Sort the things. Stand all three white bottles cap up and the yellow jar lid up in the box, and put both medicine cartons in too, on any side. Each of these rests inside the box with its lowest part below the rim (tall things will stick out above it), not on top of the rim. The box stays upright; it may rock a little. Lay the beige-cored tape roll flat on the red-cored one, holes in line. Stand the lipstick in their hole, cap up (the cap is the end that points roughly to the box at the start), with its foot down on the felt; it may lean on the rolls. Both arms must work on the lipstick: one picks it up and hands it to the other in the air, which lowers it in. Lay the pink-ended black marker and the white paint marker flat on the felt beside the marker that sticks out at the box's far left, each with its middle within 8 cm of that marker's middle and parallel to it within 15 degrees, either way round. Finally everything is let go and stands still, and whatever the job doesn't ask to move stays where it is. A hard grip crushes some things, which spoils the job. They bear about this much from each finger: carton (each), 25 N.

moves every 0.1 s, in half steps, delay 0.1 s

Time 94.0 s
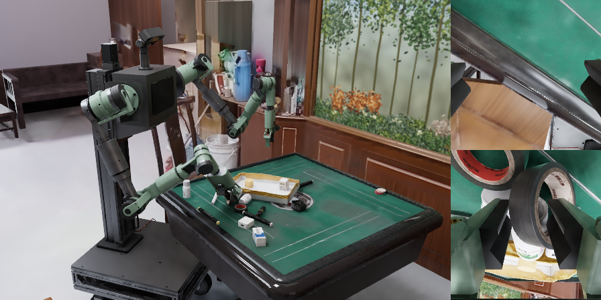C519 R509701667536580549408521533027e420683620 L558689793501600496469496405077e521666824

R502480499
R500494500
hold
hold
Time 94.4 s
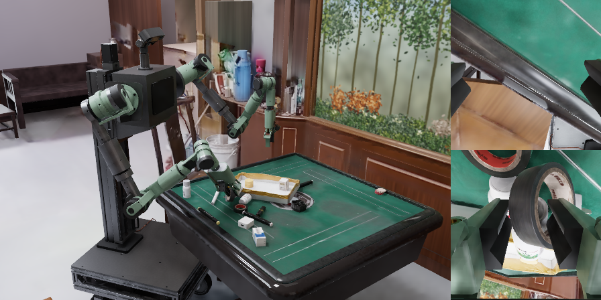C519 R510698667536580549408521533027e423682620 L558689793501600496469496405077e521666824

R499490498
R496480495
R500462494498494494500
R502450493494488489500
R518454498485476476500
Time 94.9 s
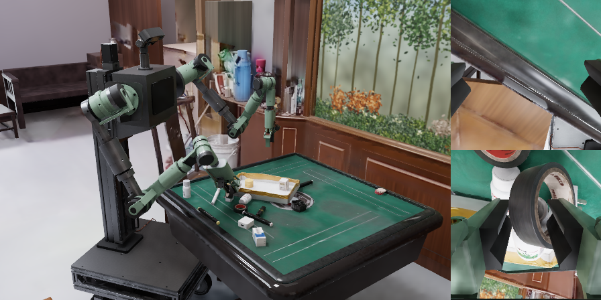C519 R509692667536580549407523530027e426681619 L558689793501600496469496405077e521666824

R534462507477464464500
R543472513473458459500
R550478516470456456500
R553480518468456456500
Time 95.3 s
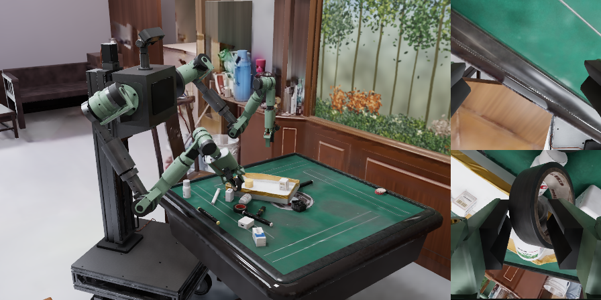C519 R516684668544577546414551497027e432678612 L558689793501600496469496405077e521666824

R555482517466456457500
R553486518464458457500e524484479
R553488519462458458500e524484483
R553490519460460459500
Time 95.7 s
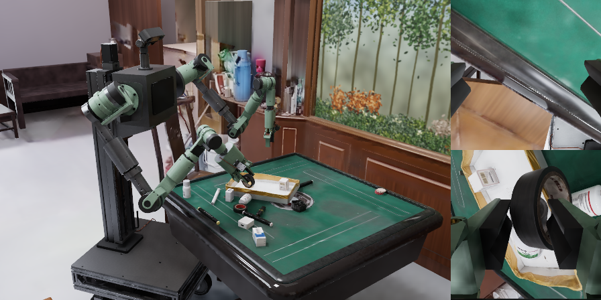C519 R528681673554573543444569454027e438674606 L558689793501600496469496405077e521666824

R555490519458460459500
R555492519456460460500
R555494519456462460500
R553498519455462461500
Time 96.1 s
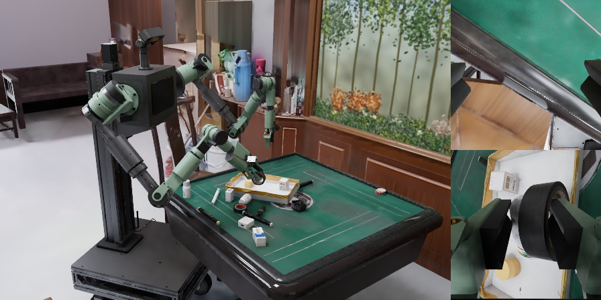C519 R540679677563568539485559421026e444669601 L558689793501600496469496405077e521666824

R553500519453464461500
R551510518453466463500e523482492
R548520517451466464500e517486494
R534532512460474471500
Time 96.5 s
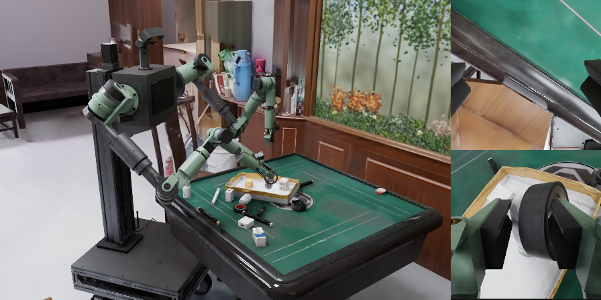C519 R551681681571561534523525406026e450665597 L558689793501600496469496405077e521666824

R522542507469480479500
R510542503481488488500
R503536501494496496500
R502522499
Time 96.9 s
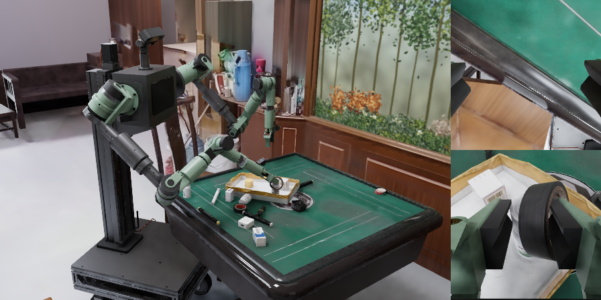C519 R555689683575558532537503407026e450664595 L558689793501600496469496405077e521666824

R500512500
R500506500
hold
R500500500500500500518
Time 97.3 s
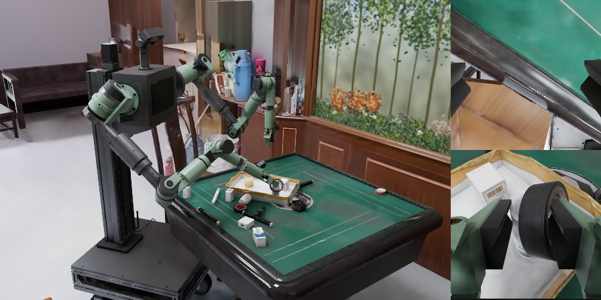C519 R555691683575558532538502407026e449665595 L558689793501600496469496405077e521666824

R500500500500500500518
R500500500499500498513
hold
hold
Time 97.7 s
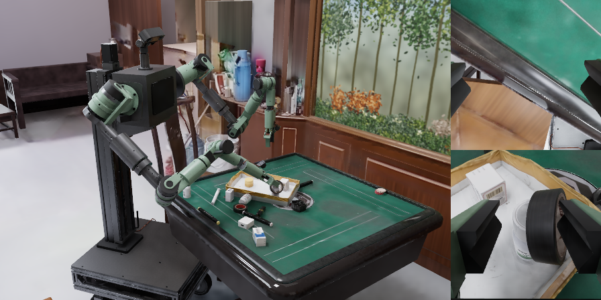C519 R556692682576557532537502407043e448665595 L558689793501600496469496405077e521666824

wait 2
R495496498498498501500
R488490496
R468488486497490503500
R450490477494480506500
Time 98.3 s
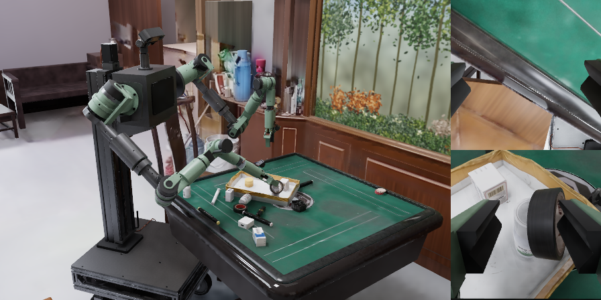C519 R553690682575558533540501408043e448664592 L558689793501600496469496405077e521666824

R432502464489468510506
R418512459488458513506
R414520454489456512507
R414526454489454512500e463460420
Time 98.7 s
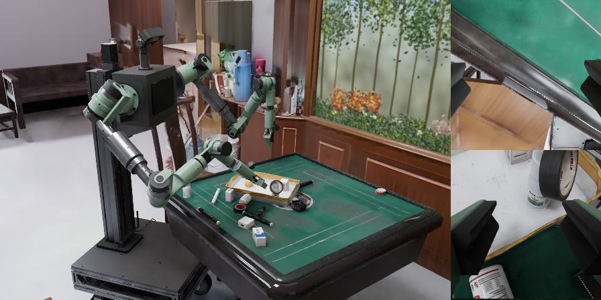C519 R537692675559567546563497423047e445656575 L558689793501600496469496405077e521666824

R422528457493458511500e464472439
R427526462495462510500
R448522472496474508500
R466514482499484504500
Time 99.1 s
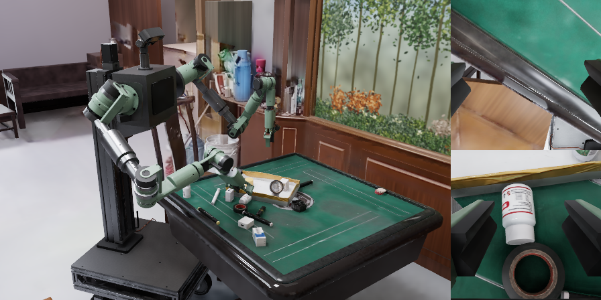C519 R521697667538573557585498447049e439649562 L558689793501600496469496405077e521666824

R485506493501492502500
R497502497
hold
hold
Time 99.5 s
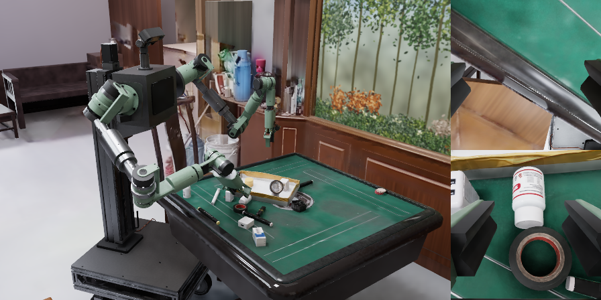C519 R518698665533573559588499452049e438648560 L558689793501600496469496405077e521666824

hold
R505510507
R509520514
R512530523
R514536529
R514534529
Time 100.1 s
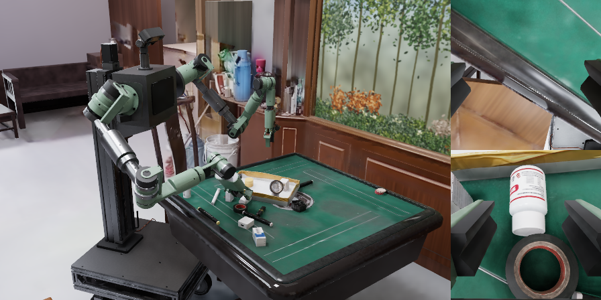C519 R520703669533573559587500451049e439650563 L558689793501600496469496405077e521666824

R511528526
R508518516
R506512511
R502506506500498500490
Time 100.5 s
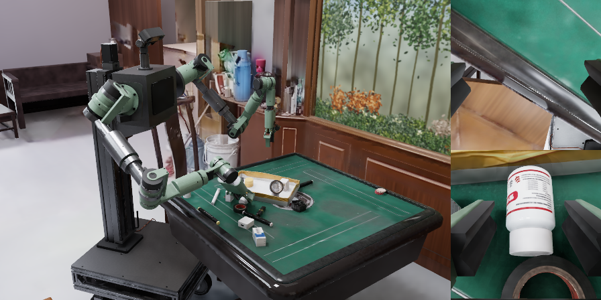C519 R522708673533573560587500451049e441653567 L558689793501600496469496405077e521666824

R501502502500498500490
R500500500500500500490
hold
hold
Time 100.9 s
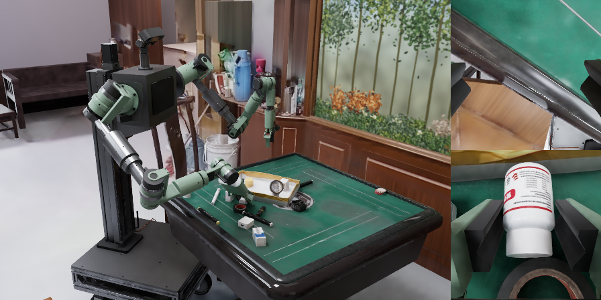C519 R523709673533574559588500452037e441653568 L558689793501600496469496405077e521666824

hold
R500500500500500500491
R500500500500500500491
R500494500500500500494
R500488500500500500494
R500470500500500500494
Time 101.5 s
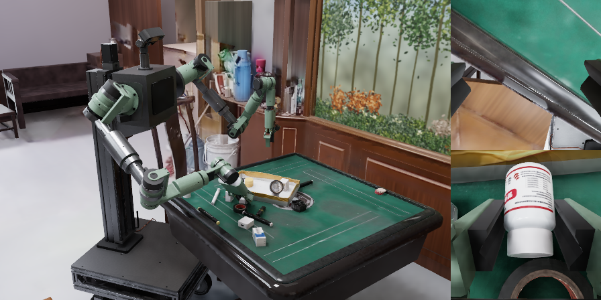C519 R523708674533573560588500452035e441653568 L558689793501600496469496405077e521666824

R500454500500500500504
R502456499e509494501
R502464499e506500504
R500482500
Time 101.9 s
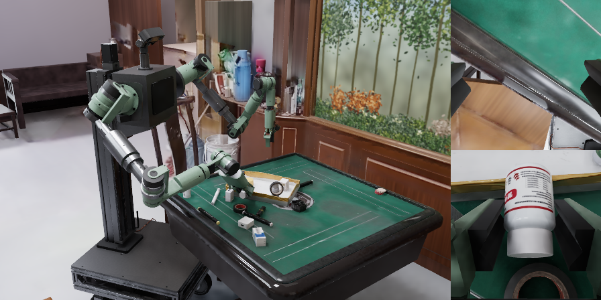C519 R523700673533573560588500452035e443651567 L558689793501600496469496405077e521666824

hold
hold
hold
hold
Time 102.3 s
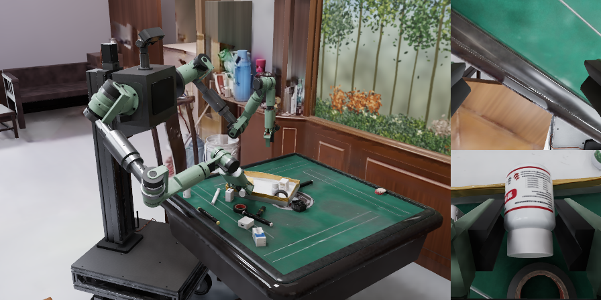C519 R522699674533573560588500452035e443651567 L558689793501600496469496405077e521666824

hold
hold
hold
hold
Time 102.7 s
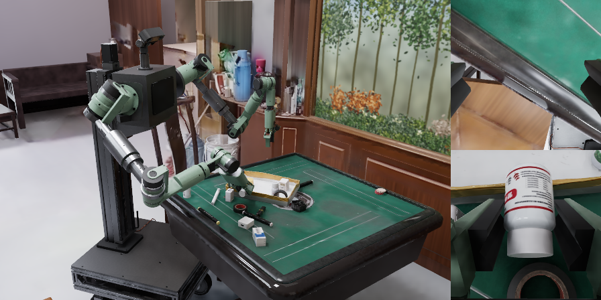C519 R522699674533573560588500452035e443651567 L558689793501600496469496405077e521666824

hold
R499492496
R495482491
R499472492492492490500
R505466496485486480500
R518472510476476468500
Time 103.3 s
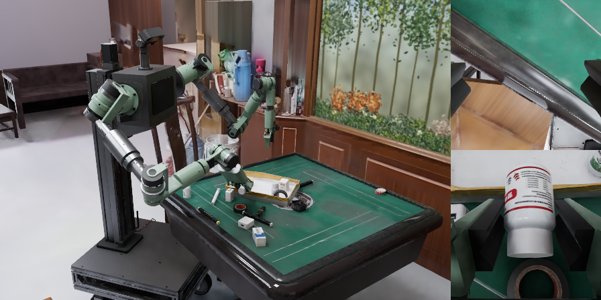C519 R522694673534574558589494455035e445649567 L558689793501600496469496405077e521666824

R529482522468466458500e533500529
R531488529463464456500e537508544
R533492533461464456500
R535494534458464458500
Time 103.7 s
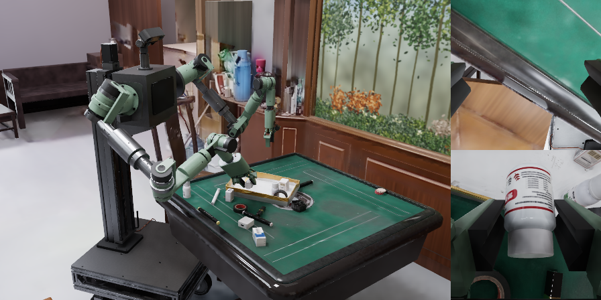C519 R528690677544575549589458485035e452648572 L558689793501600496469496405077e521666824

R535496534456464460500e543502555
R536496536455462463500e537512563
R534498537455464463500
R532498538452464466500
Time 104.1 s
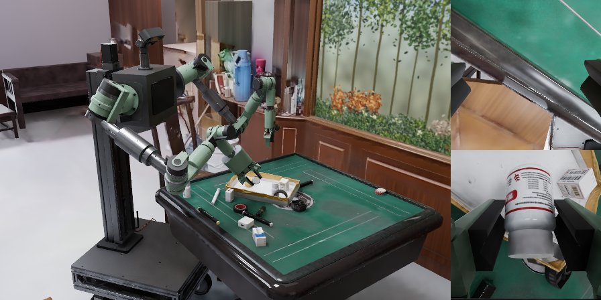C519 R536690684555575537571435527035e462647583 L558689793501600496469496405077e521666824

R533500535451464468500e536498566
R535500534449464469500e527508571
R531504536448466472500
R532504538447464474500
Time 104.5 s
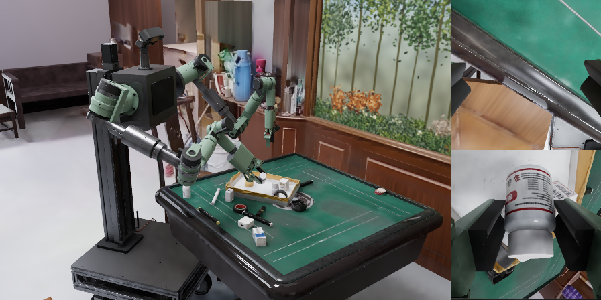C519 R543690691564573525541440569035e470644597 L558689793501600496469496405077e521666824

R533504535445464477500e527492571
R533510533443468477500e514506578
R527518535445470481500
R519526525455474486500
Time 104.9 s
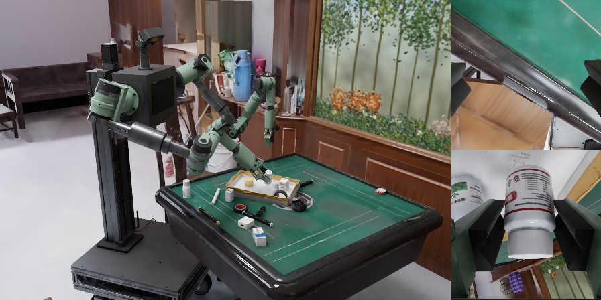C519 R550692698572569512510472596035e476642611 L558689793501600496469496405077e521666824

R515534518467482490500e487526543
R506536511481490494500e474544528
R499536504
R501524502
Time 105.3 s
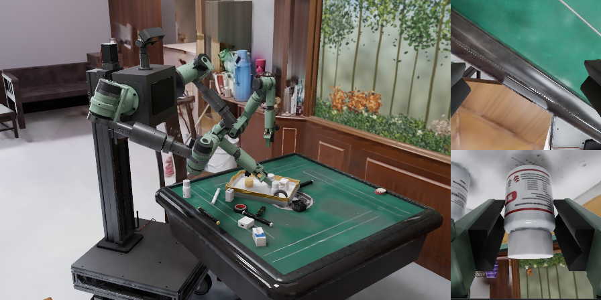C519 R553699701575566506498493600035e474646620 L558689793501600496469496405077e521666824

R500512500e472536505
R500504500e476532504
R498504501
R500500500500498500515
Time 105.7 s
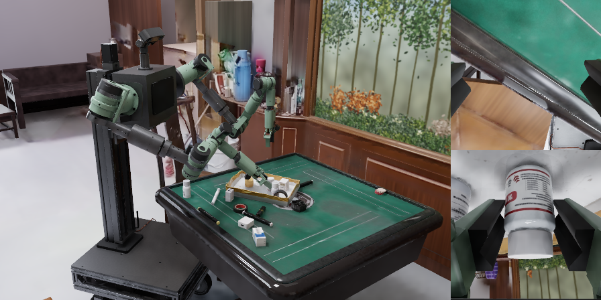C519 R553702701575566506498494600035e470651621 L558689793501600496469496405077e521666824

R500500500500498500515
R500502500500500500512e482522508
Re482522508
hold
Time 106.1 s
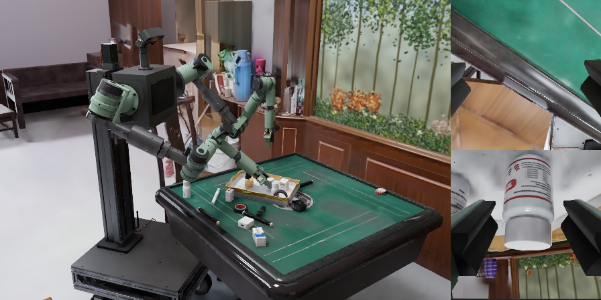C519 R553701701575565506498494600048e469653621 L558689793501600496469496405077e521666824

hold
hold
hold
hold
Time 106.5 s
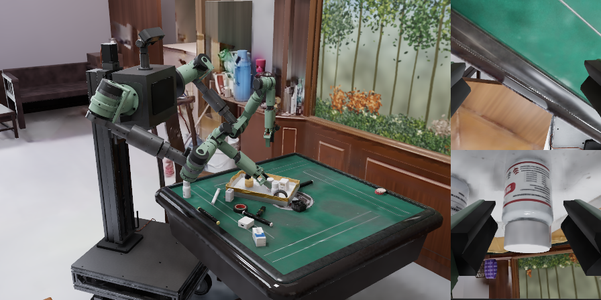C519 R553702701575566506498493600048e469653621 L558689793501600496469496405077e521666824

hold
hold
hold
R494492500
R487486498
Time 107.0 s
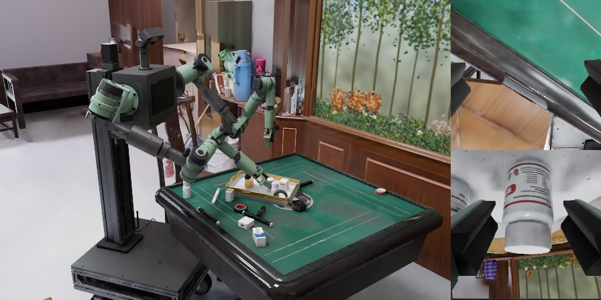C519 R553701701575566506497493600048e468654621 L558689793501600496469496405077e521666824

R473478497e473530507
R463468496e463538511
R459466491501502504500
R460460489500502506500
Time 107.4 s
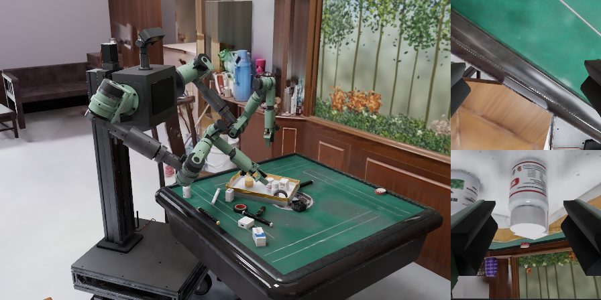C519 R547696701575566506497493600048e464658622 L558689793501600496469496405077e521666824

R483460470501508515490e501498510
R506464451502512525490e509490514
R536474432504518537485
R559482420503520544494
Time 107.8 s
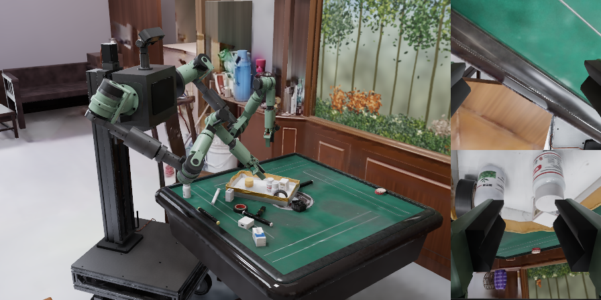C519 R545688693564576502505493600036e467655624 L558689793501600496469496405077e521666824

R567488424502520542500
R564496433501520538500e542436536
R546500450501516527500e525456540
R526504472501510516500
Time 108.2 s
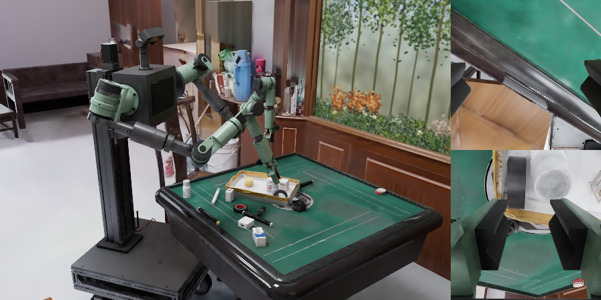C519 R559687676539592495521496598030e477641628 L558689793501600496469496405077e521666824

R511504490501504508500
hold
hold
hold
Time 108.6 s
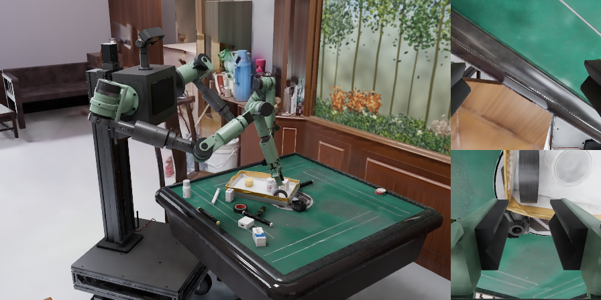C519 R561688673534594494525497597030e478638632 L558689793501600496469496405077e521666824

hold
R504510499
R508520499
R512532498
R514542497e488518519
R512538498e486518522
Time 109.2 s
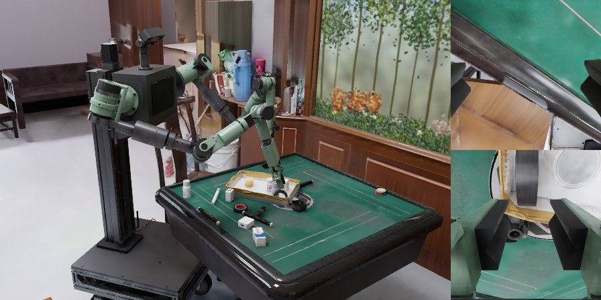C519 R563692673534594495524497597030e478639632 L558689793501600496469496405077e521666824

R508534499
R506524500
R504516499
R502506499498500501481
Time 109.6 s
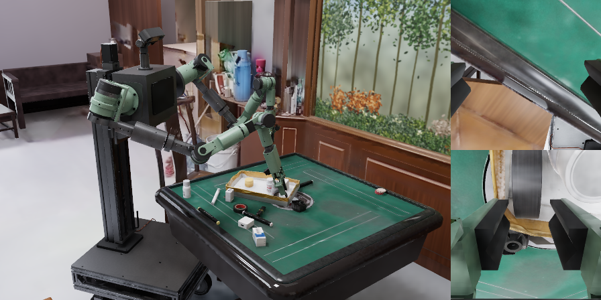C519 R564699673533594495524497597030e476642635 L558689793501600496469496405077e521666824

R502500499498500501481
R501500502500500500488
R500500500500500500494
R499500498500500500494
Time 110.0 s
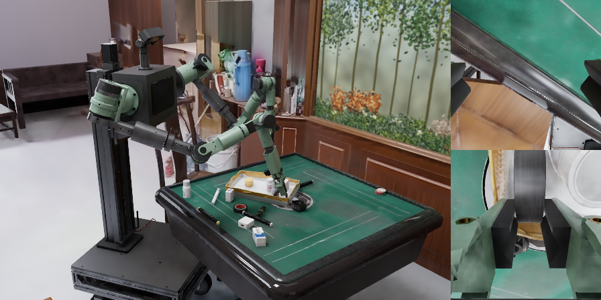C519 R565699673533594494524497597018e476641635 L558689793501600496469496405077e521666824

R500500500500500500494
R500494500500500500504
R499486498
R499466496e501496508
R499450496e505488509
R499454496
R499464496
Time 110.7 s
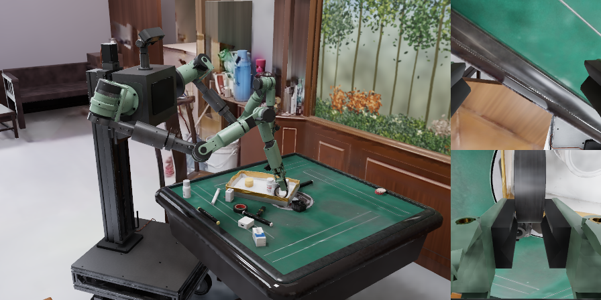C519 R565692672533594494525498597018e477640636 L558689793501600496469496405077e521666824

R499482498
R502496499
hold
hold
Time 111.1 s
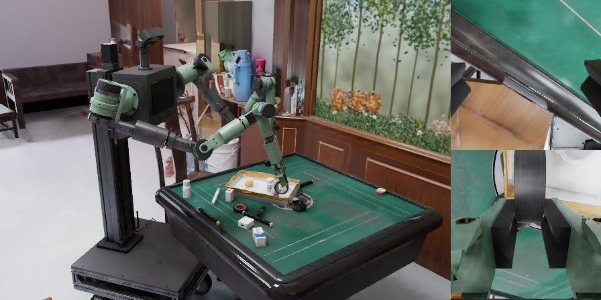C519 R565688672534594494524498597018e478638636 L558689793501600496469496405077e521666824

R496486501
R494474502
R493454498503502497500
R492440496504504494500
R496456470517516483500
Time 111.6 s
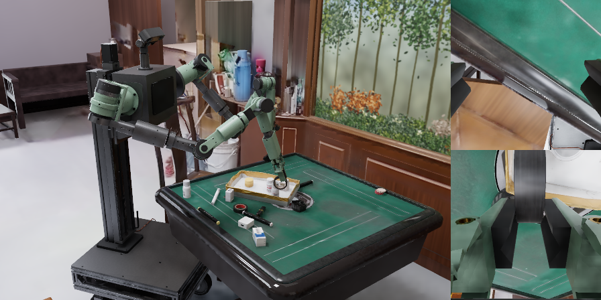C519 R563681672535594495525496597018e477639635 L558689793501600496469496405077e521666824

R501474447533526474500
R503520423543532470500
R506546413549534466500
R500570415555532468500
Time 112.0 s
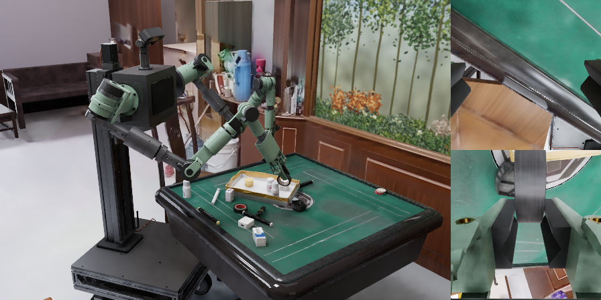C519 R565677660554583510539464585018e465655624 L558689793501600496469496405077e521666824

R501578423558530471500
R500584441553526477500
R497590456550520480500
R496574476532512489500
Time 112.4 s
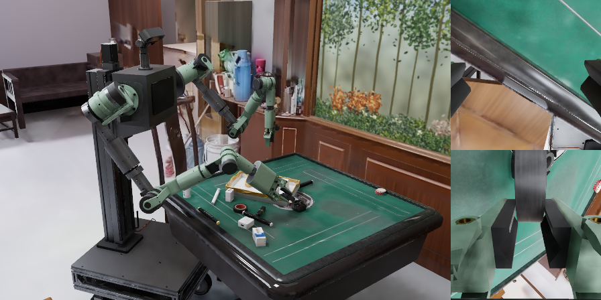C519 R566693646574562527542426553018e436676616 L558689793501600496469496405077e521666824

R496558489514506497500
R500528500
R500514500
R500506500500500500514
